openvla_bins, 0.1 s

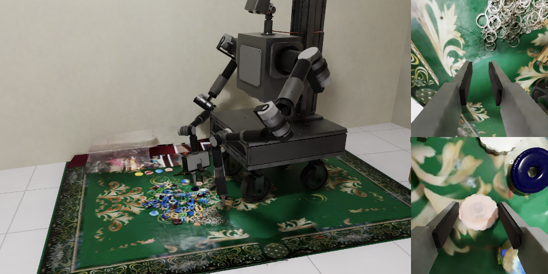R -36 250 2029, 12 98 17, -82 20 -54, 42. L 80 280 1611, 14 91 39, -2 -39 92, 17. Camera 945, 0 -94 -34

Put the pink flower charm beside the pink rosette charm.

129 123 126 128 128 128 89 128 128 128 128 128 128 53
